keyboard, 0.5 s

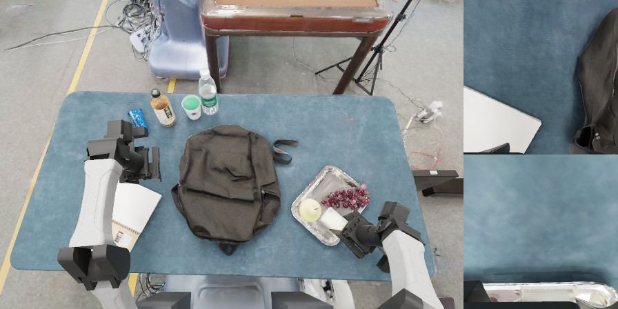R 348 862 113, -13 98 13, -71 0 -70, 55. L -280 773 238, 9 98 19, 99 -11 8, 74. Camera 885, -1 92 39, 100 1 0

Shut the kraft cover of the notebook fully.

R> x15 L> a43 f23 w22 i4 e19 j3
